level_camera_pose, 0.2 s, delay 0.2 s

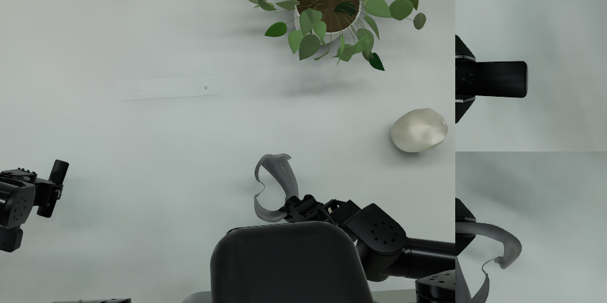R 146 1074 27, -37 92 13, -43 -30 85, 9. L -445 1092 86, 4 99 16, -96 0 27, 36. Camera 1186, 0 99 16, 100 0 0
R536768257463592513457470585009 L389773272504599516404500527036

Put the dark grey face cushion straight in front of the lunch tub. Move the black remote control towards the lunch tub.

R549768256464593512455472585000 L405771274504598517402500521000
